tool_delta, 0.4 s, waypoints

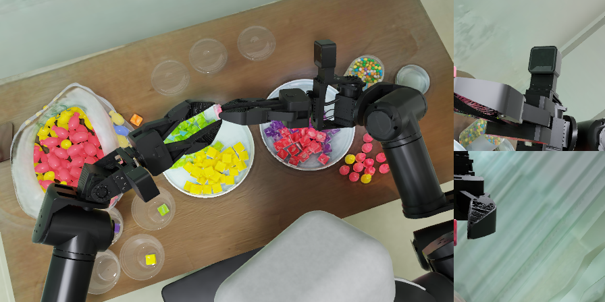R -5 850 279, -99 -9 -10, -13 77 63, 19. L -26 846 275, 83 13 54, 35 63 -69, 35. Camera 1105, 0 97 23, 100 0 0

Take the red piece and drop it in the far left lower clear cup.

R500500499500500500494 L500500506500500500479
